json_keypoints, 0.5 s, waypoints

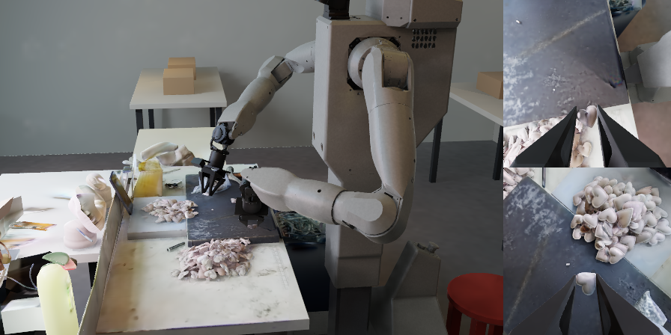R 492 -176 54, 32 34 -88, 69 -73 -4, 30. L 357 78 43, -6 -48 -87, -99 17 -2, 32. Camera 534 1803 865, -9 -93 -34, -99 10 0
{"right": {"points": [453.7, -217.0, 160.2, 474.5, -157.3, 55.1, 509.0, -194.0, 53.2]}, "left": {"points": [365.0, 136.4, 147.7, 331.7, 82.8, 42.4, 382.7, 74.1, 43.4]}}

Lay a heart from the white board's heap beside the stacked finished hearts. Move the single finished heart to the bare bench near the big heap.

{"right": {"points": [416.8, -196.8, 161.8, 441.2, -139.2, 57.1, 470.5, -171.0, 55.4]}, "left": {"points": [342.8, 206.4, 150.2, 318.1, 148.5, 46.0, 358.7, 143.1, 47.4]}}
